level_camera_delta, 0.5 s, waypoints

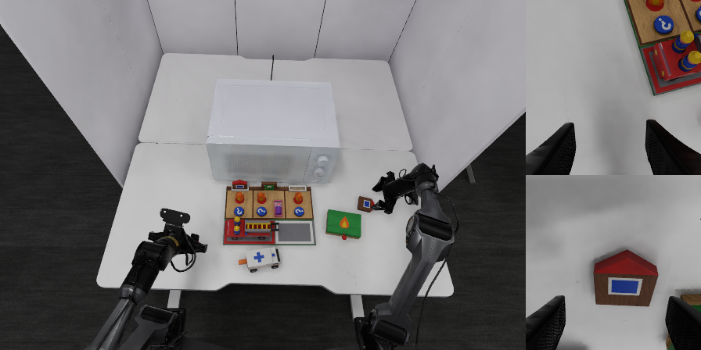R 446 1018 529, -35 93 11, -26 2 -97, 73. L -205 884 325, 12 85 51, 97 0 -23, 50. Camera 1073, 2 85 52, 100 -2 0

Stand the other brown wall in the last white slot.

R497498496497500502501 L499497499500500500499
